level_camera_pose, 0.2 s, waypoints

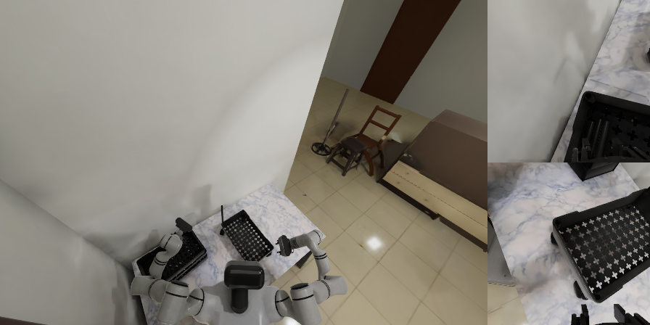R 245 1156 418, -35 92 18, -14 -24 96, 41. L -351 1127 463, -14 88 45, 82 35 -44, 37. Camera 1340, 2 71 70, 100 -3 0
R561789354465592518486476596041 L412782366486588545582535456037

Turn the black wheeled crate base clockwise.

R555791355476597510466483592037 L406783360480590538573539445024
